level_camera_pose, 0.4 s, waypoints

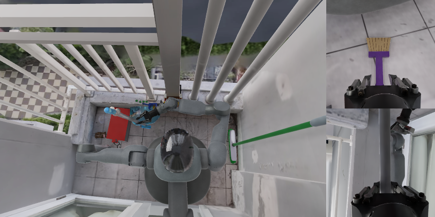R -291 1330 267, -90 10 -43, 43 8 -90, 23. L -449 1772 34, 36 92 -12, -31 0 -95, 40. Camera 1834, -6 96 27, 100 7 0
R427833317410510457543508410023 L388943258536592488469500405040

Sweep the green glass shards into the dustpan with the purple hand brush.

R427832320410510458543509410000 L388943258536592488469500405039
